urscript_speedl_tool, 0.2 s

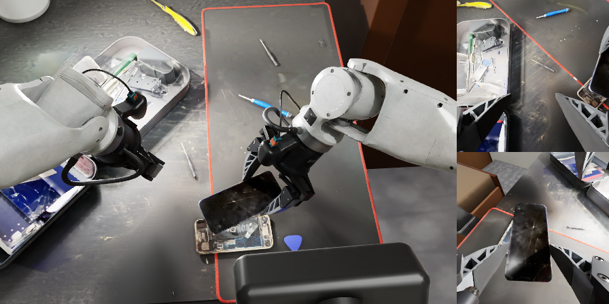R 55 841 426, -52 82 -25, -44 -1 90, 71. L -159 799 473, 22 93 29, 77 2 -63, 78. Camera 910, 0 86 52, 100 0 0

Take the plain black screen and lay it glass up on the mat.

speedl(in_tool([-0.043, -0.027, -0.021, -0.03, 0.00, 0.10]), a=5) # right
rq_move(65) # right
speedl(in_tool([0.008, -0.060, 0.007, 0.10, 0.00, -0.23]), a=5) # left
rq_move(0) # left
